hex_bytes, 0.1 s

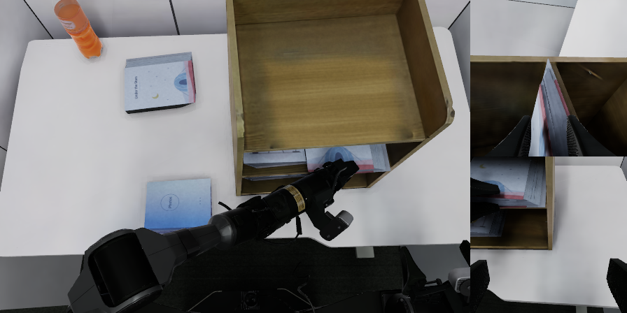R 329 698 66, -9 50 86, 100 2 10, 99. L 209 761 225, 82 31 47, -24 95 -22, 28. Camera 957, -2 95 32, 100 2 0

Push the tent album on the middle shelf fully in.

8008008008008008000007D17FA819800800800BC1
